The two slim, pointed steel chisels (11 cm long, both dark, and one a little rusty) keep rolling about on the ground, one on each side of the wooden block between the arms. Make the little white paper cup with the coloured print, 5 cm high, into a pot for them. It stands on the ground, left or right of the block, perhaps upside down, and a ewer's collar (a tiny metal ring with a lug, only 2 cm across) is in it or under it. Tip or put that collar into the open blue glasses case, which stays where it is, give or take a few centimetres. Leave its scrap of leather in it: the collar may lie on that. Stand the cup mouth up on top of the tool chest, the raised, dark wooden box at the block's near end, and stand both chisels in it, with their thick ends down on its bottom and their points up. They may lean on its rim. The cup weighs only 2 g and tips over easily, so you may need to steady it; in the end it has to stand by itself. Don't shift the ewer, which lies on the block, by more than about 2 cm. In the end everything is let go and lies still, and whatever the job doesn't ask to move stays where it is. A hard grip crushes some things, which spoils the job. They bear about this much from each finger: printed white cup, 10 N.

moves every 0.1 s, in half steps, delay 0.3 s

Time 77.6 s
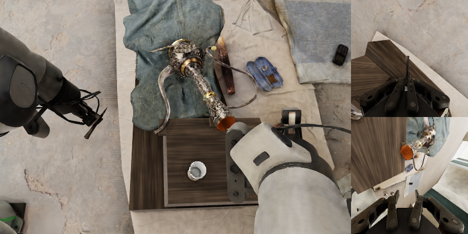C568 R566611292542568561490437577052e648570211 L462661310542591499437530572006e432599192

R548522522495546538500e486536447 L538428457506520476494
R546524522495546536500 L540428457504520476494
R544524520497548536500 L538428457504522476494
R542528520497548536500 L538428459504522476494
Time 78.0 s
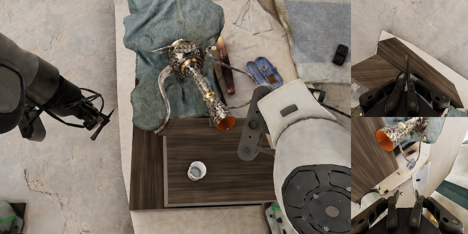C568 R574613299545574549519438576052e645571208 L468651306551586499447532579006e426598188

R539530519499548536500 L537428461504522476494
R537536517499548534500 L539428463504520476494
R535538517501548534500 L541428463506520476494
R531542515501548534500 L541430465506520476494
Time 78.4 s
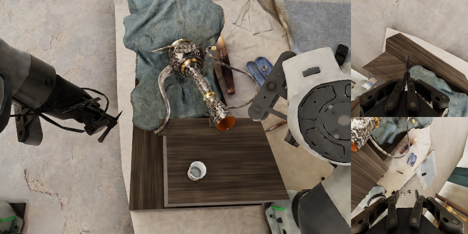C568 R581617305548580537545442568052e640572204 L475642301560580498458533585006e421596185

R529546514503548534500 L541430463506520478494
R525550514503550534500 L539432465506520478494
R523554514503550534500 L539432465506522478494e472474500
R521558516505550535500 L539434465506522478494e472472500
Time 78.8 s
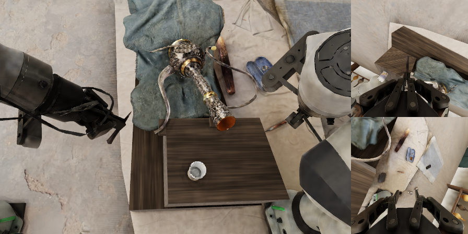C568 R588622310547584527567447552052e635571202 L481633297569573496470533589006e417596183

R519560516505550535500 L539434465506522478494
R517562515505550533500 L539436467504522476494
R515564515505550533500 L539438469504520476494
R511568515503550534500 L539442471504520476494
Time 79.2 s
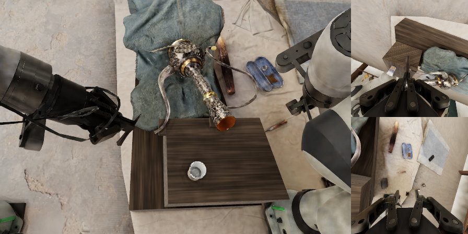C568 R594630314543589518583454530052e629571201 L487625293575565494481530593006e414595182

R509572517503550534500 L539444471504522476494
R507576517503550534500 L539446471504522476494
R506578519503550534500 L537446471502522476494
R504580518503550534500 L537450471502522476494
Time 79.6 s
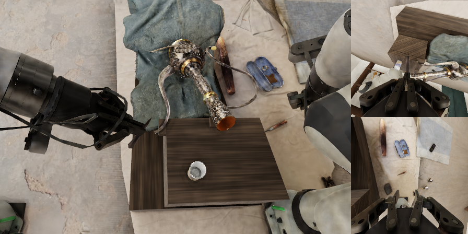C568 R600640318536593511593463506052e624570201 L493618289582557491492527596006e412595180

R502580518503552534500 L537454471502522476494
R502582518501552534500 L537458471502522476494
R502584520501552534500 L538462473502522476494e480446524
R502586520499552534500 L538466473502522476494e480446526
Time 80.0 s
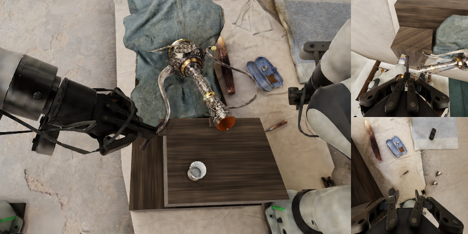C568 R604652321527596505595475481052e620568203 L499611286587548487502522597006e410593180

R502586522499552534500 L538468473502522476494
R502586522497554534500 L538468475502522476494
R502586524497554532500 L540468477502520476494
R502586526495554532500 L540468475502520474494
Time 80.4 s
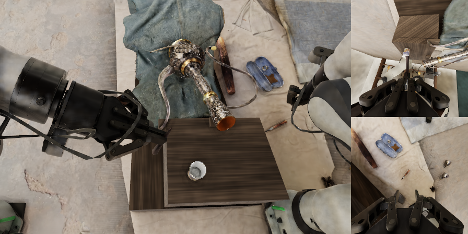C568 R608666323516599500589486457052e615564208 L504607282591538481513517598006e408591181

R504586528495554532500 L540468475502518474494
R504586528493556530500 L540474473502518474494
R506586529491556529500 L540478473502518476494
R502560524492540521500 L532482481502514482494
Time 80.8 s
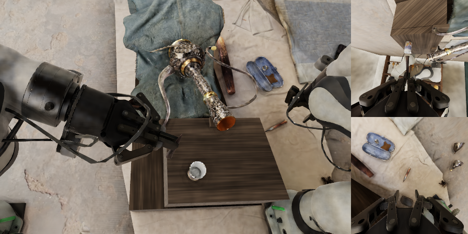C568 R611679325503600496576495436052e613558220 L509604279593528476521511597006e407588182

R500556524492536519500 L528486482499512486494
R498546528495532518500 L523486486499510488494
R497540532497532516500 L523488486499510490494
R497532530497528514500 L521490488499510492494
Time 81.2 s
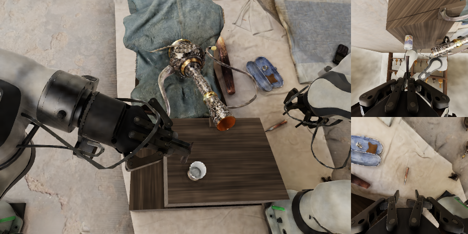C568 R613691326493599492561498421052e614552236 L513603276594520473527506596006e406586183

R498528528499522512500 L519490490497508494494e492464525
R494522526499518510500 L517490491497508494494
R494518526501514508500 L515490493497506494494
R492514523501512508500 L514492495497506494494
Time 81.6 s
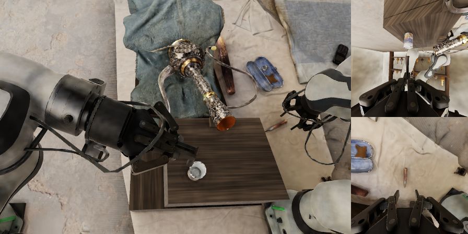C568 R614698327487599490552498414052e615550247 L516604274594517471529503596006e406585184

R492512523503510508500 L516492495496506496494
R490510523503510508500 L516492497496504496494
R490510523503510508500 L516492497496504496494
R490506523503508508500 L514490497496504496494
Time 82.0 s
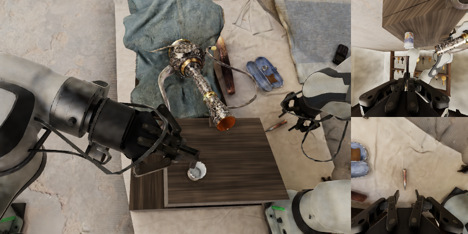C568 R614702328485598489548497412052e615550254 L517604273594516470530503595006e406584185

R490502523505506508500 L512490497496504498494
R490496523505504506500 L510488499496504498494
R488494523505502506500 L510488499496504498494
R488492521505502506500 L508488499496504498494
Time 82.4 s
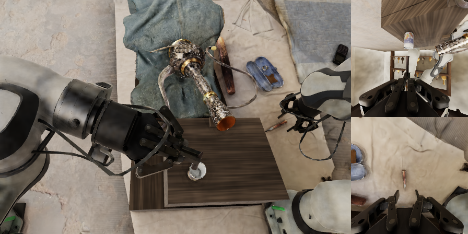C568 R614704328484598488545496411052e616550257 L517605273594516470530503595006e406584185

R488492521505502506500 L508488499496504498494
R490492519505500506500 L508488501496504498494
R493496511 L506492501
R498498506 L502496500
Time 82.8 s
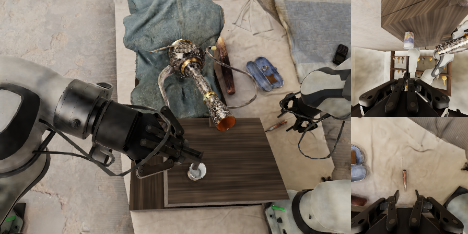C568 R614704329483598489544498410052e616550258 L518604273594515469531503595006e406583186

hold
L496504500
L496504498
L496504498
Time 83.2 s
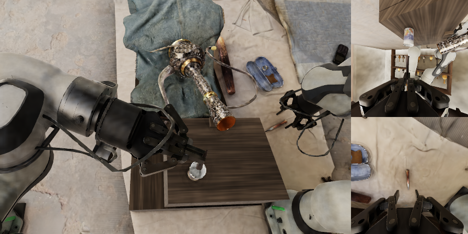C568 R613703331481598491544500410052e616550258 L519603273594512468532504595006e406581188

L496504498
L496502500
hold
hold
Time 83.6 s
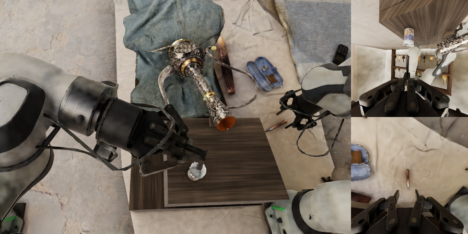C568 R613703331481598491544500410052e616550258 L519603273594513467532504594006e406580188

hold
hold
hold
hold
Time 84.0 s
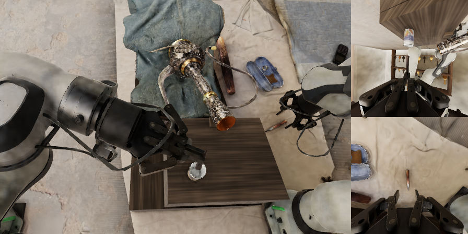C568 R613703331481598491544500410052e616550258 L519603273594513467532504595006e406580188

R498506500500500500476
R496512498500500500476 L498504498
R496518498500500500477 L498506498
R494522496500500498494 L498508500
R495522494 L500508500
R495522492 L500510500
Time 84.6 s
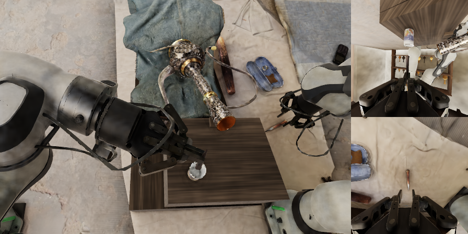C568 R613704331481598491544501410028e616550259 L519603273594513467532504595006e406580188

R495518492 L500510500
R495518492 L500512502
R495520492 L500514502
R495520492 L500516502
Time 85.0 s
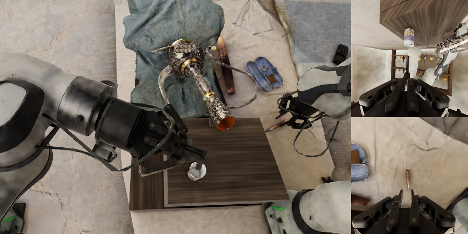C568 R612707331481598491544500410028e616550263 L519603273594514467532504595006e406580188

R495522492 L500518502
R495522492 L500518502
R495522492 L500518504
R495522492 L500518504
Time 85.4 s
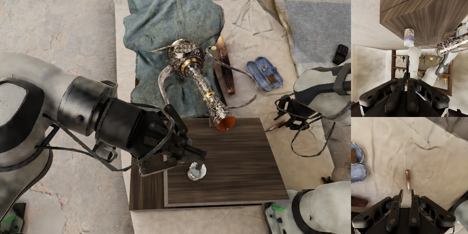C568 R612710331481598492544501410028e616551266 L519603273593514467533504594006e406580188

R493522493 L502518504
R495520494 L502518504
R494518496 L501518506
R494518496 L501518506
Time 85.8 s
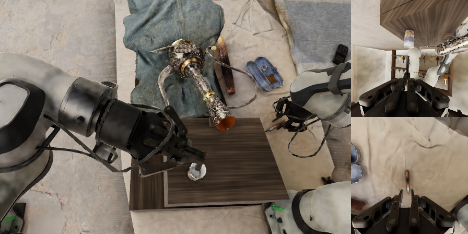C568 R612713330481598491544501410028e616551270 L519604273593514467533504594006e406580188

R494520498 L501520508
R492520499 L503520508
R492520501 L503518508
R492520501 L503520510
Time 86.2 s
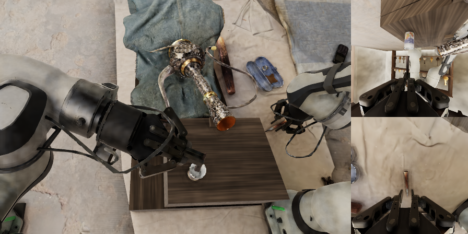C568 R612715329481598491544500410028e615552274 L519606273593515467533504594006e406580188

R494520503 L503522510
R494518503 L503522510
R494512503 L505522510
R494506503 L505522510497498494494
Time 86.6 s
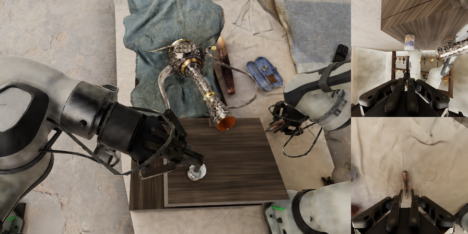C568 R611718329482598491544500410028e615553277 L519608272593516467533504594006e406580188

R494502503 L505518512497498494494
R494498503 L505518512497498494494
R494498501 L505516512497498494494
R494498501 L505514512495498492494
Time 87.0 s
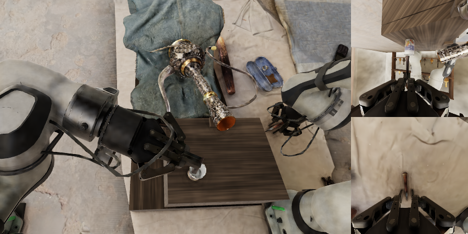C568 R611720329482598491544500410028e614554280 L519611272593517467533503594006e406581188

R496498500 L505514512495498492494e504482520
L505516512495498492494
L505514512495498492494
L505514514495498492494
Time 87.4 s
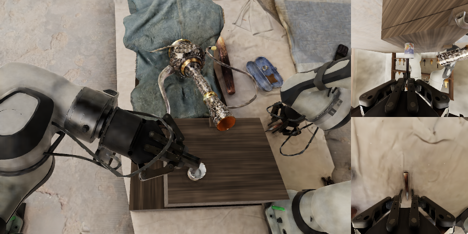C568 R611720329482598491544500410028e614554280 L518614273593518468532503595006e407581188

L505514514493500491494
L505512514493500489494
L505512514493500489494
L505512512493500489494
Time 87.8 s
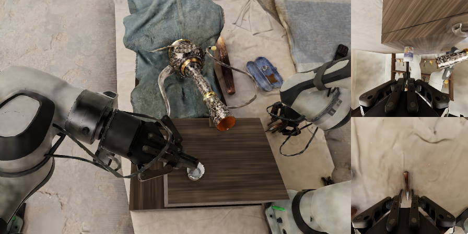C568 R611720329482598491544500410028e614554280 L518617273593519468532502595006e407581188

L505510510491500489494
L505510508491500489494
L505512508491500489494
L505508506493502489494
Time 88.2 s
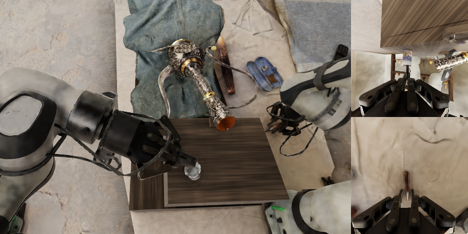C568 R611720329482598491544500410028e614554280 L517620274593519469531502595006e408581188

L505506506493502489494
L505506506493502489494
L505506506493502489494e501468532
L505506506493500489494e501468532
